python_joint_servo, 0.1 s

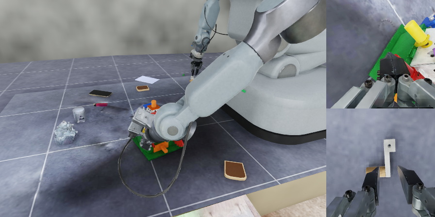R joints 49 -25 -157 80 150 7 9, -75 -637 53, 1 -23 -97, -100 -4 0, 27. L joints 10 -57 71 -44 -82 15 41, 524 126 94, 16 -69 -71, -58 -65 50, 0. Camera 642 747 584, -28 -83 -48, -95 31 0
right.servo_j([0.849, -0.442, -2.739, 1.395, 2.620, 0.119, 0.161])
right.gripper.move(0.027)
left.servo_j([0.175, -1.001, 1.238, -0.761, -1.424, 0.261, 0.710])
left.gripper.move(0.000)

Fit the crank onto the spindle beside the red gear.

right.servo_j([0.858, -0.445, -2.743, 1.387, 2.618, 0.117, 0.163])
right.gripper.move(0.026)
left.servo_j([0.176, -1.003, 1.240, -0.758, -1.423, 0.264, 0.715])
